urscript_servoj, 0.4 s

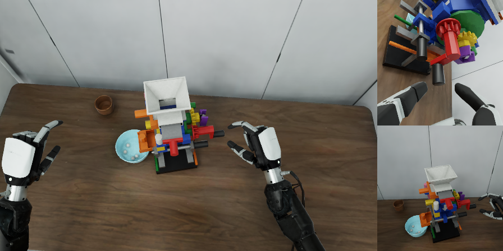R joints -21 -39 29 -2 -10 -6 -18, 483 -148 175, 36 82 -43, 70 7 71, 36, tips -6 128 181, -7 183 178, -16 123 108, -30 128 112, -51 130 118. L joints 2 33 20 -27 37 -8 -6, 405 321 247, 67 -45 -59, 54 -24 80, 74, tips 53 114 170, 50 208 163, 39 129 100, 54 131 101, 76 130 103. Camera 102 -56 1005, 44 4 -90, 8 -100 0
servoj([-0.3659, -0.6743, 0.5051, -0.0408, -0.1692, -0.0990, -0.3090]) # right
rq_move(159) # right
set_thumb([-0.006, 0.128, 0.181]) # right
set_index([-0.007, 0.183, 0.178]) # right
set_middle([-0.016, 0.123, 0.108]) # right
set_ring([-0.030, 0.128, 0.112]) # right
set_little([-0.051, 0.130, 0.118]) # right
servoj([0.0343, 0.5700, 0.3505, -0.4745, 0.6495, -0.1451, -0.1072]) # left
rq_move(63) # left
set_thumb([0.053, 0.114, 0.170]) # left
set_index([0.050, 0.208, 0.163]) # left
set_middle([0.039, 0.129, 0.100]) # left
set_ring([0.054, 0.131, 0.101]) # left
set_little([0.076, 0.130, 0.103]) # left

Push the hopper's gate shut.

servoj([-0.3620, -0.6853, 0.5013, -0.0538, -0.1497, -0.0925, -0.2948]) # right
rq_move(139) # right
set_thumb([-0.005, 0.128, 0.181]) # right
set_index([-0.007, 0.182, 0.178]) # right
rq_move(50) # left
